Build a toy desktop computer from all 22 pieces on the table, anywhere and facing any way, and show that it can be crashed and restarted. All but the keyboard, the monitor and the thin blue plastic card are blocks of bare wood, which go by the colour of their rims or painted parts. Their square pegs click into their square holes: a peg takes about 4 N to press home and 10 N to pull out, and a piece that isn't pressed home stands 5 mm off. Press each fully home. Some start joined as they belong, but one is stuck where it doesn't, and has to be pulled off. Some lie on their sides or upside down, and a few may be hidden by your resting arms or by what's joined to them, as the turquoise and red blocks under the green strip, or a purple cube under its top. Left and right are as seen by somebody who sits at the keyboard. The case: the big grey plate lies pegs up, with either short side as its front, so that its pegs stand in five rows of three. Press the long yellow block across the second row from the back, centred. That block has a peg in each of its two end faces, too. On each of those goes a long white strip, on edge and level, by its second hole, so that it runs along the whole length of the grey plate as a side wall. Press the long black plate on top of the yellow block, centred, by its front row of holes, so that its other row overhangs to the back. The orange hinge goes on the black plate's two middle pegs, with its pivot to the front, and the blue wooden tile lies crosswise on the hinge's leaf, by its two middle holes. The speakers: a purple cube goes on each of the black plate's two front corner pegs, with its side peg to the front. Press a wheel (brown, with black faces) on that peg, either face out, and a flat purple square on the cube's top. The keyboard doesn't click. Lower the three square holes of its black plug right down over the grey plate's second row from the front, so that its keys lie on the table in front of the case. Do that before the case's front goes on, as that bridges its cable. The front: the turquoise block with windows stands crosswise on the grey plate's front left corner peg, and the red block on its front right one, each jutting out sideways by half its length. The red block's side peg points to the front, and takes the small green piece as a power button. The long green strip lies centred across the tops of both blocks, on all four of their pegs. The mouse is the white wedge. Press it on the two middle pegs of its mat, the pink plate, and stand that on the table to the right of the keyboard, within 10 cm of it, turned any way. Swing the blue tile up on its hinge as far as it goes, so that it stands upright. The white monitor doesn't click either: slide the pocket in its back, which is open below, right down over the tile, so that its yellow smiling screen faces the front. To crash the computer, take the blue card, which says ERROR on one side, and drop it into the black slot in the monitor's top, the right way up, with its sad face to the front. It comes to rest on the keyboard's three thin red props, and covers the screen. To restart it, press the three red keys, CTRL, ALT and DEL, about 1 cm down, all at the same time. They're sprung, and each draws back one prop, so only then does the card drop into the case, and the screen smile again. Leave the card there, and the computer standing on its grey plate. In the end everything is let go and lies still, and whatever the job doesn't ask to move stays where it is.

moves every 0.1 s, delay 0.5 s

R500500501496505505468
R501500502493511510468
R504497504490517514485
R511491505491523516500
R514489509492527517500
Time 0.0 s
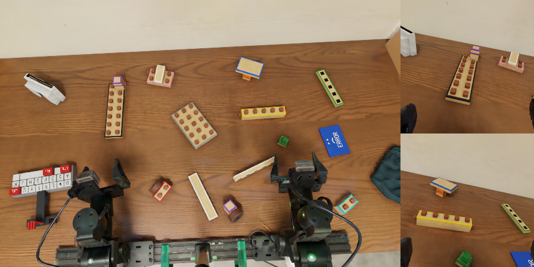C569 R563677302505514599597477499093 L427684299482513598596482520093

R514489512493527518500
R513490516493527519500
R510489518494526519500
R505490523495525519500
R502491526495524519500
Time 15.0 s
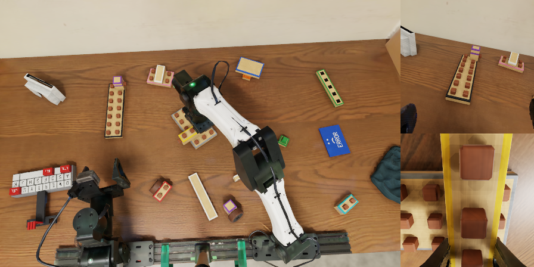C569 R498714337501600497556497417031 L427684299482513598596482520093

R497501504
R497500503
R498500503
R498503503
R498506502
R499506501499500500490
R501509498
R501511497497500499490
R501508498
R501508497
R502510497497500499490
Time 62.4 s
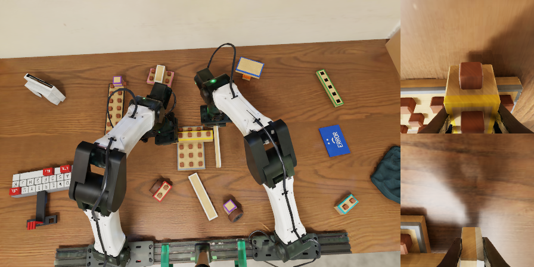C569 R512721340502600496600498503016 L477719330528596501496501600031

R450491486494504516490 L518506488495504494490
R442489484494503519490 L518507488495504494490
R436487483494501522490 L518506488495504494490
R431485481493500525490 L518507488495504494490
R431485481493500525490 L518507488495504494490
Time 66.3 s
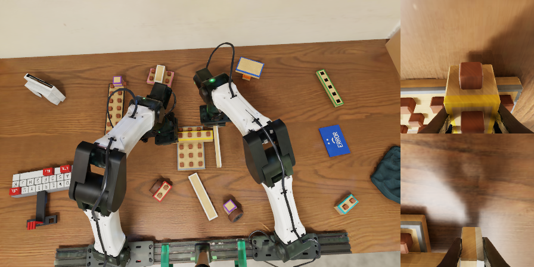C569 R512721340502600495600498505016 L477719330528596501496500600031

R432485481493500525490 L527504486495506491490
R432485481493500525490 L527504486495506490490
R432484481493500525490 L527504486495505490490
R432484481493500525490 L527504486495506490490
R432484481493500525490 L527504486495506490490
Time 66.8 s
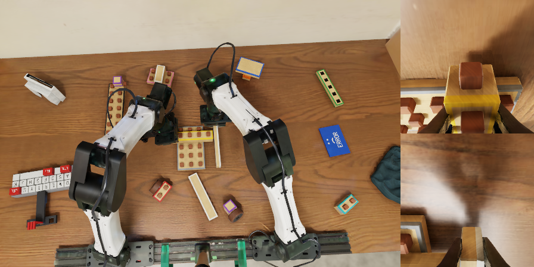C569 R512721340502600495600498503016 L477719330528596501496500600031

R432484481493500525490 L527504486495505490490
R432485481493500525490 L527505486495505490490
R428483480493499527490 L527504486495506491490
R428483480493499527490 L527504486494506491490
R428483480493499527490 L527504486495505490490
R428483480493499527490 L527504486495505490490
R429483480493499527490 L527504486495506490490
R429483480493499527490 L527504486495505490490
R428483479493499527490 L527504486495505490490
R429483480493499527490 L527505486494505491490
R429483480493499527490 L527504486494506491490
R429483480493499527490 L527504486495506490490
R429483480493499527490 L527504486495505490490
R429483480493499527490 L527504486495505490490
R429483480493499527490 L527504486495505490490
R429483480493499527490 L527504486495505490490
R500500500500500500490 L500500500500500500490
hold
R497499499 L501499500
R496499499
R489498498498499504490 L503500499
R482498496497499507490 L505501497499501498490
R477497496497499509490 L507502496499502498490
R473496495497499510490 L508502495498502497490
R469495494497499512490 L510503494498502497490
R464494493496499514490 L512504493497503496490
R460493492496499515490 L513505492497503496490
R456492491496499517490 L515505491496503495490
R451491489495497517490 L516506489496504495490
R447490487495496516490 L518507488495504494490
R446490488495496520490 L518507488495504494490
R447489489496496524490 L518507488495504494490
R449489488495500524490 L518507488495504494490
R450489487494504523490 L518507488495504494490
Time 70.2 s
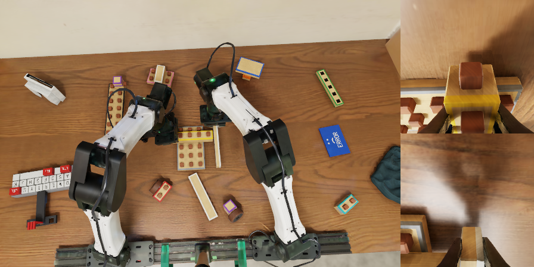C569 R512721340502600494600498504016 L477719330528596501496500600031

R450490486495504519490 L518507488495504494490
R450490486495503515490 L518507488495504494490
R442488484494503519490 L518507488495504494490
R436486483494502522490 L518507488495504494490
R431484481493500525490 L518507488495504494490
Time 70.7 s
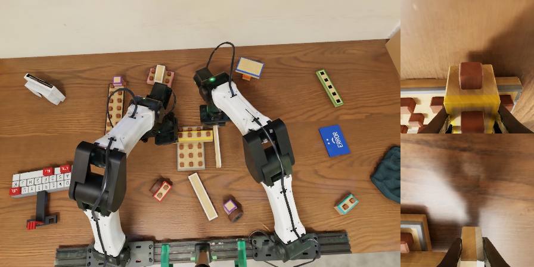C569 R512721340502600493600498504016 L477719330528596501496500600031

R432485481493500525490 L518507488495504494490
R432484481493500525490 L518507488495504494490
R432485481493500525490 L518507488495504494490
R432485481493500525490 L518507488495504494490
R432485481493500525490 L518507488495504494490
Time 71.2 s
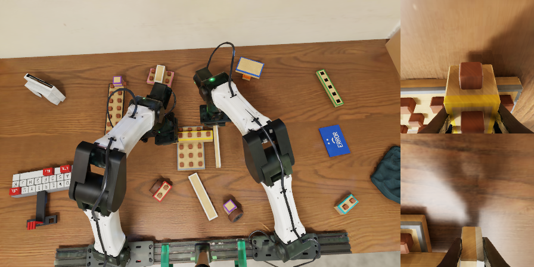C569 R512721340503600493600498503016 L477719330528596501497500600031

R432485481493500525490 L518507488495504494490
R432484481493500525490 L518507488495504494490
R428483480493500527490 L518507488495504494490
R428483480493500527490 L518507488495504494490
R428483480493500527490 L518507488495504494490
R428483480493500527490 L518507488495504494490
R428483480493500527490 L518507488495504494490
R429483480493500527490 L518506488495504494490
R429483480493500527490 L518507488495504494490
R429483480493500527490 L518507488495504494490
R429483480493500527490 L518507488495504494490
R429483480493500527490 L518507488495504494490
R429483480493500527490 L518507488495504494490
R429483480493500527490 L518507488495504494490
R429483480493500527490 L518507488495504494490
R429483480493500527490 L518507488495503494490
R500500500500500500490 L500500500500500500490
hold
R497499499
R496499499
R496499499500500501518 L499506497498500501490
R496499499500500501518 L496512494497500503490
R496484501502500502514 L495515492496500504490
R498468507504500502500 L493518490495500505490
R498454511507501503500 L492522488494500505490
R501449525510501510500 L490527485492500507490
R507449536511501516500 L487532482491500508490
R517461525510501520500 L485537480490500509490
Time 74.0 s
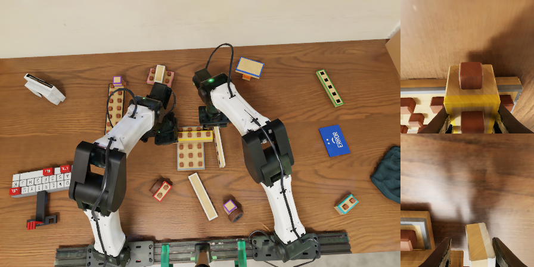C569 R510721339501600492600499504032 L477719330528596501497500600031

R527474511509501521500 L482542476488500511490
R533488489505500518500 L483541477488500511490
R531493479503499516500 L483540478489500511490
R524491484504499513500 L483540479489500511490
R514490485506500516467 L483540478489500511490
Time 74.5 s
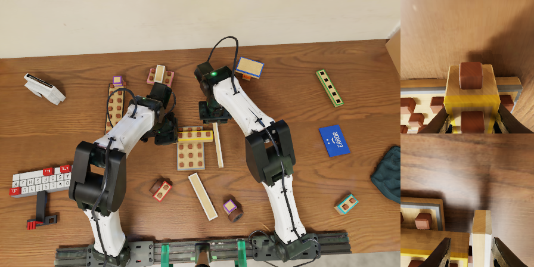C569 R510714341493599491600507504033 L477719330528596501497500600031

R507490486508500519467 L483540478489500511490
R505488489507500516490 L483540478489500511490
R498489498506500512500 L483540478489500511490
R493491507507500508500 L483540478489500511490
R492493509507501505500 L483540478489500511490
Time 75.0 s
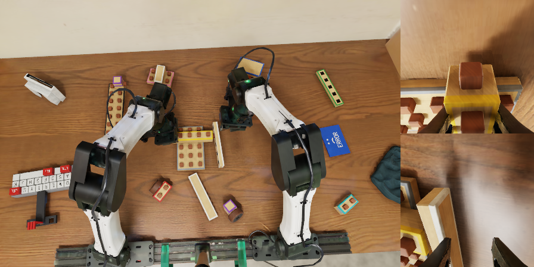C569 R521717334471595491596529501021 L477719330528596501497500600031

R494494509506501503500 L483540478489500511490
R495494508505502502500 L483540478489500511490
R495494507504502502500 L483540478489500511490
R497495507504502502500 L483540478489500511490
R497496508504502502500 L483540478489500511490
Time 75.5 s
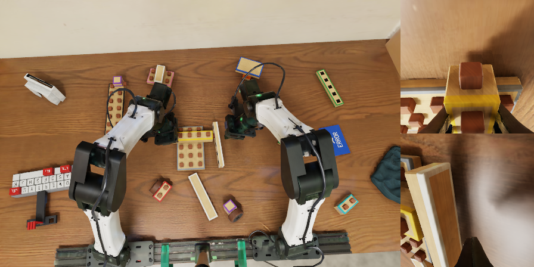C569 R520719329455589492589545501000 L477719330528596501497500600031

R497497508503502501500 L483540478489500511490
R498496507503502501500 L483540478489500511490
R500496507503502500500 L483540478489500511490
R502496507502502500500 L483540478489500511490
R503495508502502499500 L483540478489500511490
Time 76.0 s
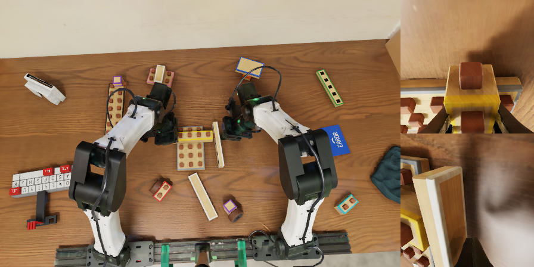C569 R517721329452587494587549503000 L477719330528596501497500600031

R503494508503502499500 L483540478489500511490
R503494508503502499500 L483540478489500511490
R503494508503502499500 L483540478489500511490
R503495508503502499500 L483540478489500511490
R503495508503502499500 L483540478489500511490
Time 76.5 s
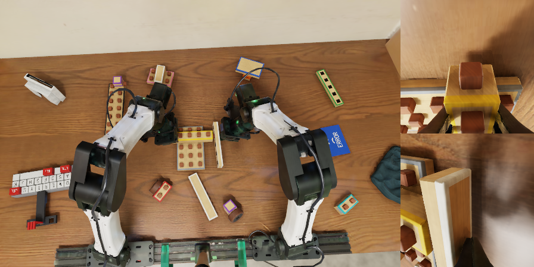C569 R516721329450587495587550503000 L477719330528596501497500600031

R503495508502502499500 L483540478489500511490
R503495507502502499500 L483540478489500511490
R503495507503502499500 L483540478489500511490
R503495507503501499500 L483540478489500511490
R503495507 L483540478489500511490
R503494507 L483540478489500511490
R503494507503501499500 L483540478489500511490
R503494507 L483540478489500511490
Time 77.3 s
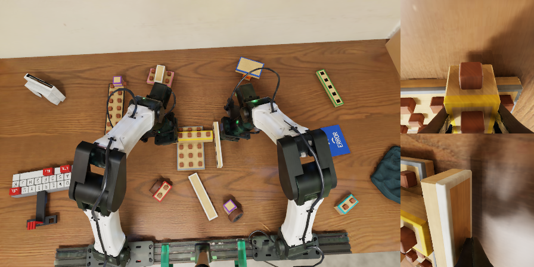C569 R516721329450587495587550502000 L477719330528596501497500600031

R503495507 L483540478489500511490
R503495507 L483540478489500511490
R503494507 L483540478489500511490
R503495507 L483540478489500511490
R503495507 L483540478489500511490
R503494507 L483540478489500511490
R503494507 L483540478489500511490
R503495507 L483540478489500511490
R503495507 L483540478489500511490
R501494506502502503500 L483540478489500511490
R498494506501502507500 L483540478489500511490
R498494506501502507500 L483540478489500511490
R498494506501502505500 L483540478489500511490
R495494506502500504500 L483540478489500511490
R492494506503499504500 L483540478489500511490
R488492504503498506500 L487537479489501509490
R483490503502498508500 L490535479490501508490
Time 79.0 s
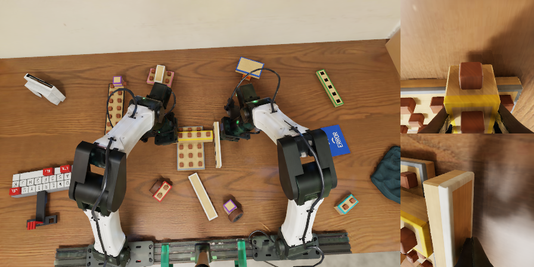C569 R515721329449586495586552502000 L477719330528596501497500600031

R479487502502497509500 L494533480490501506490
R475485501502496511500 L497531480490502505490
R471482499502495513500 L500529480491502503490
R467480498501494515500 L503528480491503502490
R467480498501494515500 L502528480491502502490
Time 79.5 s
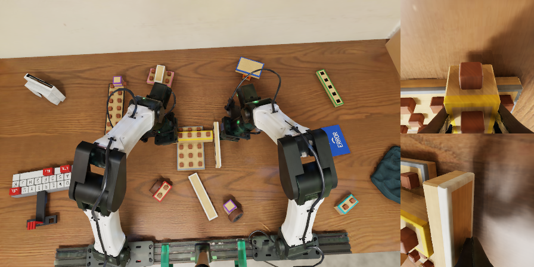C569 R515721329448585495585553502000 L477719330528596501497500600031

R464478497501494516500 L505526480491503501490
R462477497501493518500 L507524480491503500490
R459475496501493519500 L509523480491503499490
R455473494501492521500 L512521481492504498490
R452470493501491522500 L516518481492504496490
R452470493501491522500 L515518481492504497490
R452470493501491522500 L515518481492504497490
R452471493501491522500 L515518481492504497490
R452470493501491522500 L515518481492504497490
R453470493501491522500 L515518481492504497490
R452471493501491522500 L515518481492504497490
R452470493501491522500 L515518481492504497490
R452470493501491522500 L515518481492504497490
R455467497503492522500 L515518481492504497490
R457464502505492521500 L515518481492504497490
R458463504506493521500 L515518481492504497490
R460462507507493520500 L515518481492504497490
R460462507507493520500 L515518481492504497490
R460462508508493520500 L515518481492504497490
R461461508508493520500 L515518481492504497490
R461461508508493520500 L515518481492504497490
R460462506507493520500 L515518481492504497490
R459462503506493521500 L515518481492504497490
R457463501505493521500 L515518481492504497490
R457464501505492521500 L515518481492504497490
R457465501505492521500 L515518481492504497490
R456465501505492521500 L515518481492504497490
R457464501505492521500 L515518481492504497490
R457464501505492521500 L515518481492504496490
R457464501505492521500 L515518481492504497490
R456464501505492521500 L515518481492504497490
R456464501505492521500 L515518481492504497490
R457464501505492521500 L515518481492504497490
R456464501505492521500 L515518481492504497490
R468473500503494516500 L514516483493504497490
R476480500502496513500 L512515485494503497490
R479482500502497511500 L512514486494503497490
R485486500501498509500 L511513487494503498490
R489490500500499507500 L510512488495503498490
R493493500500500505500 L510511489495503498490
R496495500499500504500 L509510489496503498490
R498497500499501503500 L509510490496502498490
R500498500 L509510490496502498490
R500496502499502505500 L509510490496502498490
R500493504500502507500 L509510490496503498490
R499491507500503509500 L509510490496503498490
R499490508501503509500 L509510490496503498490
R499490508501502507500 L509510490496502498490
R499491507501502506500 L509510490496502498490
R499492507502502504500 L509510490496502498490
R499493507502502504500 L509510490496503498490
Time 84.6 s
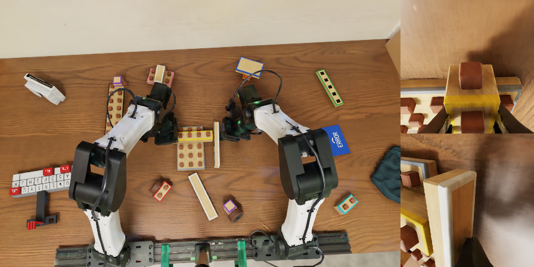C569 R515721329445583495584555500000 L477719330528596501497500600031

R499493507502501504500 L509510490496503498490
R499492507502501503500 L509510490496503498490
R499492507502501503500 L509510490496502498490
R499492507502501503500 L509510490496502498490
R499492507502501503500 L509510490496502498490
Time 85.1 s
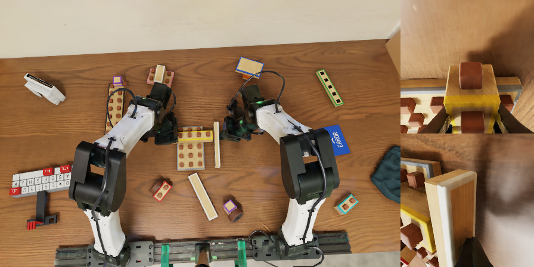C569 R515721329442581495581558498000 L477719330528596501497500600031

R499492507502501503500 L509510490496503498490
R499492507502501503500 L509510490496503498490
R499492507502501503500 L509510490496503498490
R499492507502501503500 L509510490496502498490
R499493507502501503500 L509510490496502498490
R499494507 L509510490496502498490
R499494506 L509510490496503498490
R499495506 L509510490496503498490
R499495506 L509510490496503498490
R499495506 L509510490496502498490
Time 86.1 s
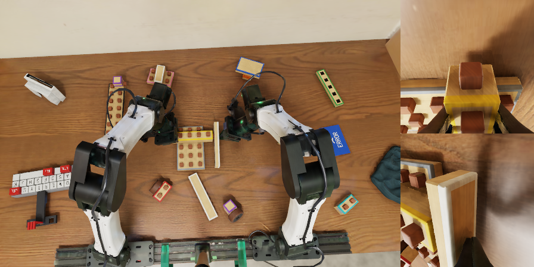C569 R515720329440580495580560498000 L477719330528596501497500600031

R499495506 L509510490496502498490
R499495506 L509510490496502498490
R499495506 L509510490496503498490
R499495505 L509510490496503498490
R499496505 L509510490496503498490
R499496505 L509510490496502498490
R499496505 L509510490496502498490
R499496505 L509510490496502498490
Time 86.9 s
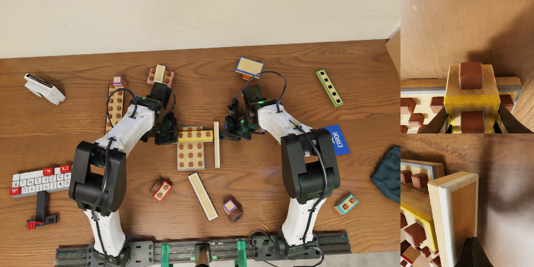C569 R515720329439579496580560497000 L477719330528596501497500600031

R496498504503499501500 L509510490496503498490
R492499504504498501500 L509510490496503498490
R488497501503498503500 L510510489496503498490
R484496497501497504500 L511511488495503498490
R481494492499496506500 L511512488495503497490
R478492490499495507500 L512512487495504497490
R476490489499494508500 L513513486494504497490
R472488488499493510500 L514514486494504497490
R473488488499493510500 L514513486494504497490
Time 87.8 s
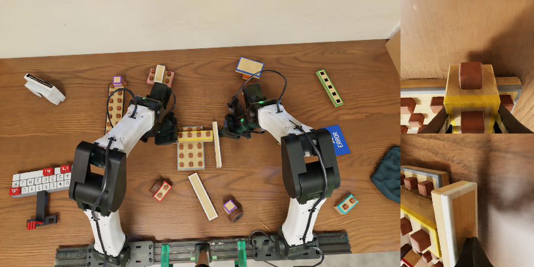C569 R515719332438579499579562499000 L477719330528596501496500600031

R469486486498493511500 L515514485494504496490
R467484486498492513500 L515514485494504496490
R465483485498491514500 L516515484494504496490
R462481484498491515500 L516515484493505496490
R460480483498490516500 L517515483493505496490
R458478482498490517500 L517516483493505496490
R457478482498490517500 L517516483493505496490
R458478482498490517500 L517516483493505496490
R458478482498490517500 L517516483493505496490
R458478482498490517500 L517516483493505496490
R458478482498490517500 L517516483493505496490
R458478482498490517500 L517516483493505496490
R458478482498490517500 L517516483493505496490
R458478482498490517500 L517516483493505496490
R458478482498490517500 L517516483493505496490
R469484487499493513500 L513511488495504497490
R480490492499496508500 L508507493497502498490
R491497496500498503500 L504502498499501499490
R501503501500501499500 L500498502501500500490
R501502501 L500498502501500500531
L500499502501500500530
R500502498 L500499501501500500524
R501504497 L501499501
R502504497
R502504497
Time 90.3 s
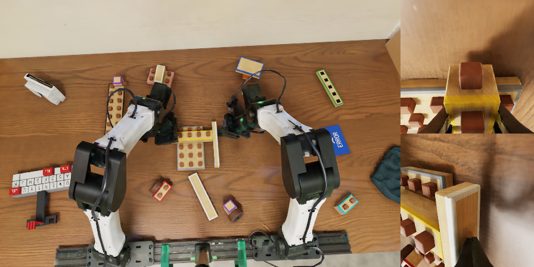C569 R514719332437578500578563500000 L477719330528596501496500600034

R507489499501499499500 L499480502502501499500
R511474501503498501500 L498462504504501498500
R523470497505496496500 L495451506507506498500
R535470496507494490500 L496441512512510496500
R531481497507494489500 L497449513512510496500
R524489485508492485500 L494452509513513496500
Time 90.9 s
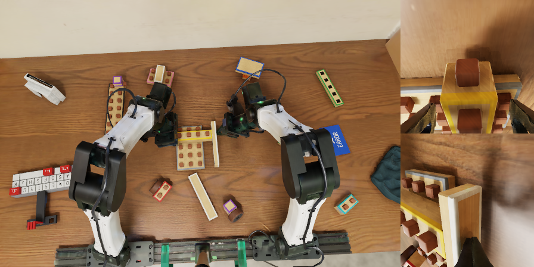C569 R513718333436577500577564500000 L477719330528596501496500600061

R519494469506490481500 L491454504513518497500
R516497470504492483500 L492459504512515497500
R509501465503493483540 L491455504514516497500
R504507458501493483540 L489455499513517497500
R502508455500494483534 L488455498513516497500
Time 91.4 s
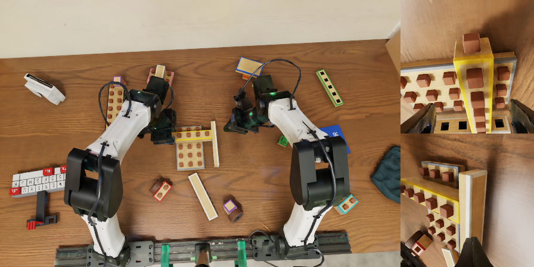C569 R519708332437578500578563505000 L476710328528596499504500600061

R501506456501495484512 L486454498514517497500
R501507455500497484505 L484454494514519497500
R501509458500498484500 L484457494513518497500
R500509459500499485500 L483460492514519497500
R500510458500499484500 L482463489514519498500
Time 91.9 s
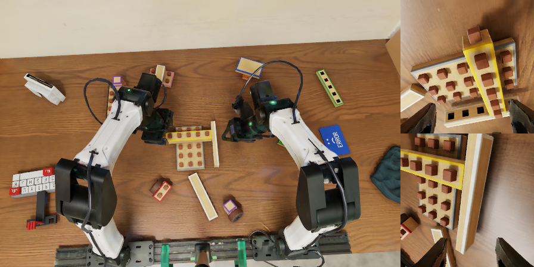C569 R520703321448585500584552517042 L472701325529596499523494597061

R501511460500500485500 L482466487513518498500
R501511461500500485500 L480472483511519498500
R502512460500501484500 L479478479510520499500
R502512463500501485500 L480482480509519499500
R504514462500501484500 L481484480510519499500
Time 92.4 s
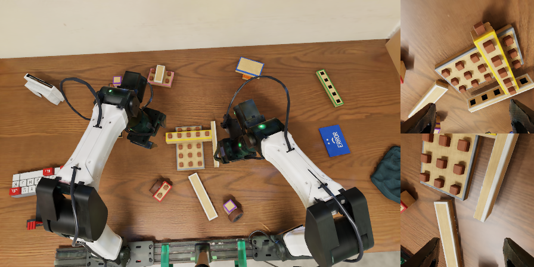C569 R515701305457590499587542526050 L467691321530595501542486590061

R506517461500501482500 L481486481511520499500
R508519463500501481500 L483488481510519499500
R508520464501501480500 L484491482509520499500
R509520466502501479500 L485495482508520499500
R511520471503501480500 L486497484507518499500
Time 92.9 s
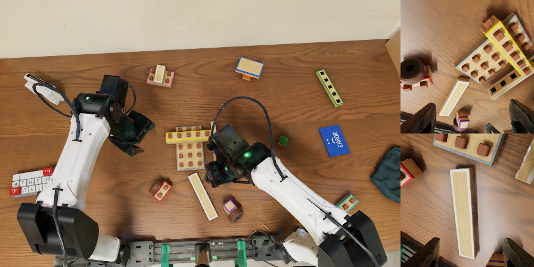C569 R507701289464593498588535532050 L460684314531595503560478577061

R513522479505500478500 L488498485507520499500
R515524484506499477500 L490498487508520498500
R515521490506498478500 L492498489507518498500
R514518500507499484500 L494495492507516498500
R513516507508500488500 L496493494507513498500
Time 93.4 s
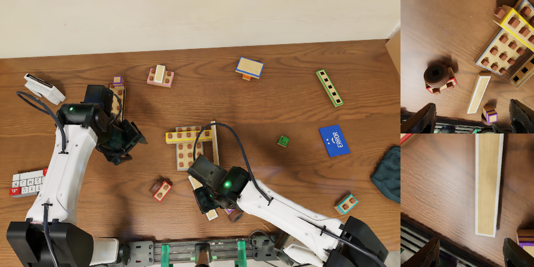C569 R502704272477597494589524539050 L453684308532595502575473561061

R514516508507500489500 L497492495507511499500
R514517507506500490500 L498492495506509499500
R516517506506500490500 L498492496506508499500
R517518505505500490500 L497492496506507499500
R519520504505499489500 L497492496506507498500
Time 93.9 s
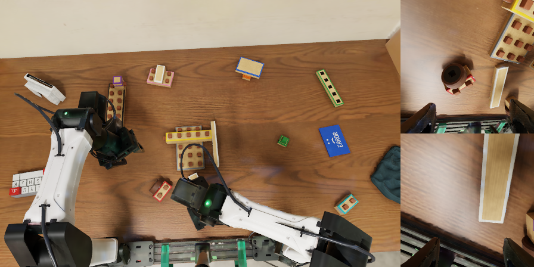C569 R502710264493600495590509543050 L451687304533594498585471543061

R520519503504499489500 L497491496506505498500
R520515503504499489500 L498491497505504499500
R519513503504499490500 L499490497504502499500
R519512503505499490500 L499490498504501499500
R519512503505499491500 L499490498504501499500
